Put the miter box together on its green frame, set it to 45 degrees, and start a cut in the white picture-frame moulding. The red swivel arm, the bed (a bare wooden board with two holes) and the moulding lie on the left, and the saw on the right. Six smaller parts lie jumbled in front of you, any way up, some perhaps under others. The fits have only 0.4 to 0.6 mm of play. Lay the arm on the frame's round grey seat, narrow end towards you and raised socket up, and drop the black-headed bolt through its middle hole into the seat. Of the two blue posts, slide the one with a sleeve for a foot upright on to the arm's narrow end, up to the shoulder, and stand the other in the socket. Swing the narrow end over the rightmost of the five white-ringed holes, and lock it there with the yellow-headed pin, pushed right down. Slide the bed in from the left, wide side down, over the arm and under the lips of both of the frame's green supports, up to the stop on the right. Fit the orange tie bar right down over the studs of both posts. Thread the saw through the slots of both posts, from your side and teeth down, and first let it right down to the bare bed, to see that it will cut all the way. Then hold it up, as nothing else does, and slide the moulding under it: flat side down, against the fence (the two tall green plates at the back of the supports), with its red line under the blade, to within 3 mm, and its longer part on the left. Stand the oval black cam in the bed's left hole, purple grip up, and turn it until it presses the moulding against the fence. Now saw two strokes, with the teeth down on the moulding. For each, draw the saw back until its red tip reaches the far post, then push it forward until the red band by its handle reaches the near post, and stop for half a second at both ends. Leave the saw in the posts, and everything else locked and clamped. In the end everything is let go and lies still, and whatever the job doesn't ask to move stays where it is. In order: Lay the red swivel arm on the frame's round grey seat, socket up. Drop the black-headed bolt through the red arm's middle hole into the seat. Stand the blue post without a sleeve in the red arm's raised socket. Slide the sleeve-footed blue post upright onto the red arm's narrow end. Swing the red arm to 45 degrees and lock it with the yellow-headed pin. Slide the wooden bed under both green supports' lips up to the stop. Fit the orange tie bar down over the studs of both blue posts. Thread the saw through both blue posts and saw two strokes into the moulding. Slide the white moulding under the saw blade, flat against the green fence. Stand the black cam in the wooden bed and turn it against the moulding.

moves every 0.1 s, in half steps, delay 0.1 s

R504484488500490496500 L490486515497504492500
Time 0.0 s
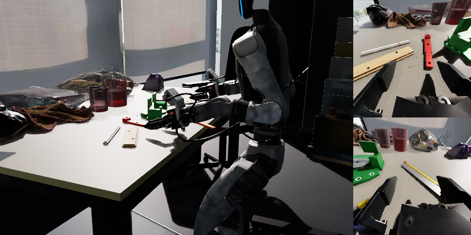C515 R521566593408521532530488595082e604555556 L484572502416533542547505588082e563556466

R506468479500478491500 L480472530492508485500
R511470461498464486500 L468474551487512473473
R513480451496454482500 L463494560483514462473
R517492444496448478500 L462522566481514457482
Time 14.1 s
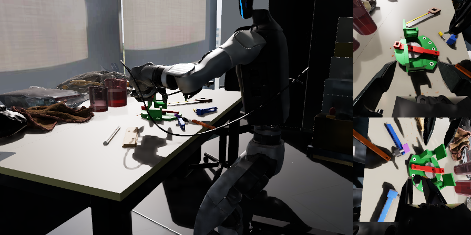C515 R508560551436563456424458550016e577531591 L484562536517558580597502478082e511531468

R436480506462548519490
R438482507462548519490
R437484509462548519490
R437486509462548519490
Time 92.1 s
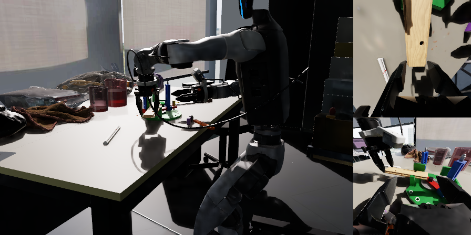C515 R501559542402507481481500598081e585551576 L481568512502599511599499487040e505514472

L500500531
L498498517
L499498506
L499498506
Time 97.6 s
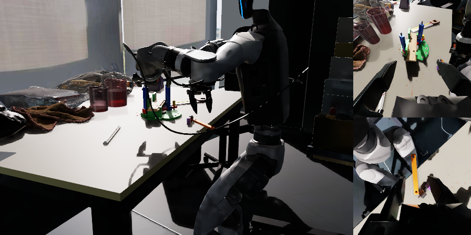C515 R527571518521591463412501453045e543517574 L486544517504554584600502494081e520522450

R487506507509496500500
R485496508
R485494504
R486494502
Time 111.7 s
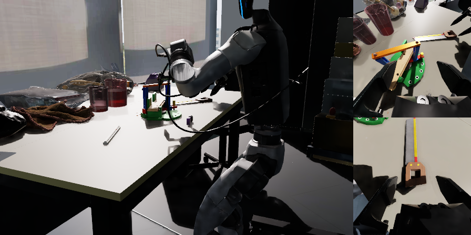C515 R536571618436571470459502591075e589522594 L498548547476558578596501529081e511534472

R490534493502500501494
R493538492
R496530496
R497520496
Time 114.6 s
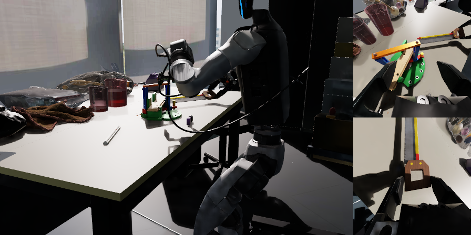C515 R542567611417556501462443573052e603509591 L498548547476558578596501529081e511534472

R494446468557484547490
R498450468558486545490
R502454470557486542490
R505456471558488540490
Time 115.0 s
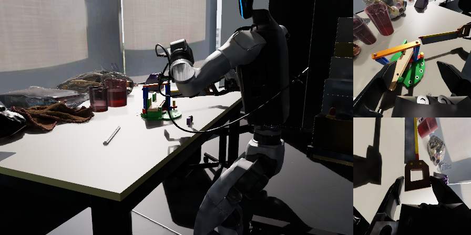C515 R543561607407536510473417550052e604506590 L498548547476558578596501529081e511534472

R507458472559488539490
R506460470557488538490
R505464469554490536490
R494468468546492530490
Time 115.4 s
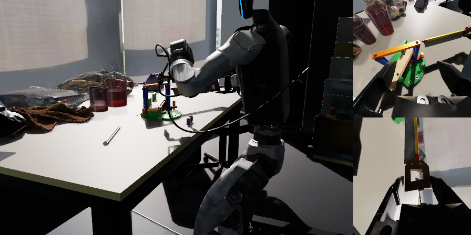C515 R545555601401509513493401514052e606508589 L498548547476558578596501529081e511534472

R486474466537492525490
R488480476521494515490
R493486487510496507490
R496490496
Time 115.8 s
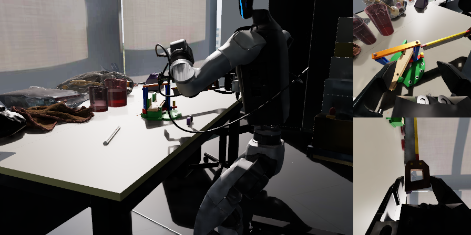C515 R544554597401501511500400502052e607511589 L498548547476558578596501529081e511534472

R497492496
R497492496
R497492496
R499494497
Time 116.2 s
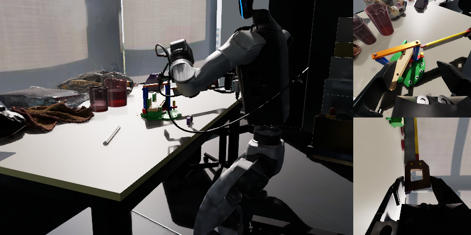C515 R543553597401500511500400501052e607511589 L498548547476558578596501529081e511534472

R498494499
hold
hold
hold
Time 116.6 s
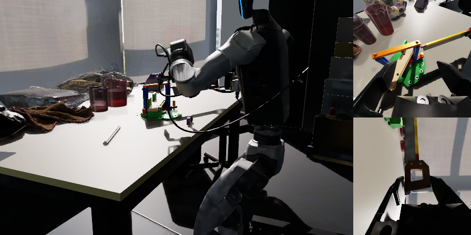C515 R543552597400500510500400501052e607510589 L498548547476558578596501529081e511534472

hold
hold
R500500500498502499490
R498500499498504499490
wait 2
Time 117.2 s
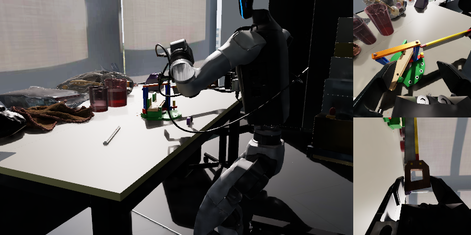C515 R543552597401499511501400502052e607510589 L498548547476558578596501529081e511534472

hold
hold
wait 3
R498500499
hold
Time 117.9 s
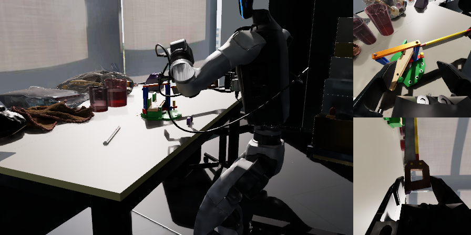C515 R543552597401500511500400502052e607510589 L498548547476558578596501529081e511534472

hold
R496500498
hold
R496498498
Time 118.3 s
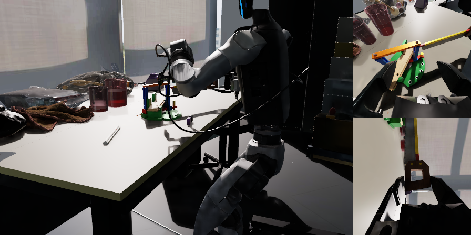C515 R542552597401500512500400502052e607510589 L498548547476558578596501529081e511534472

R496498498
R496500498
R496500498
R496500498
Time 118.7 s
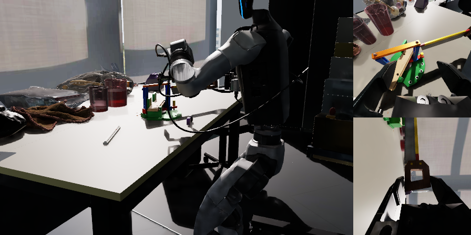C515 R542552596401500512500400502052e607511589 L498548547476558578596501529081e511534472

R496500496
R494500495
R490500493
R487498489
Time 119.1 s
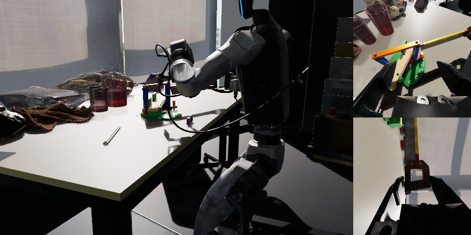C515 R541553596401500512500400502052e607511589 L498548547476558578596501529081e511534472

R491498491
R493500492
R495502493
R495502493
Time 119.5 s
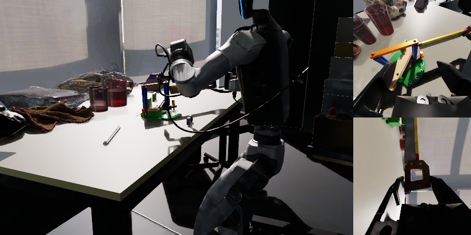C515 R541552596401500513501400501052e607511589 L498548547476558578596501529081e511534472

R495500493
R495500493
R496500494
R496500494
R496500494
R496500494
R496500494
R496500494
R496500494
R506500501
R514500507
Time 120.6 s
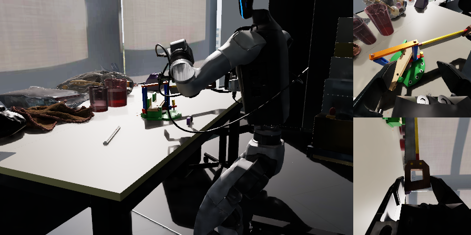C515 R541553596401500513500400502052e607511589 L498548547476558578596501529081e511534472

R516500508499500497490
R515498510501504498490
R509498509
R505498507
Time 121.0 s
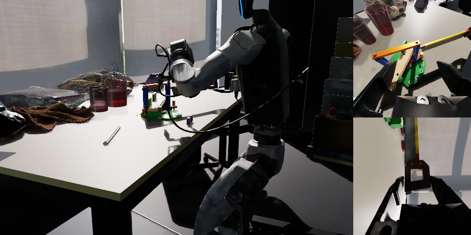C515 R542553596401502512498400503052e607510589 L498548547476558578596501529081e511534472

R504498506
R504498506
R504498506
R504498504
R504500504
R503502504
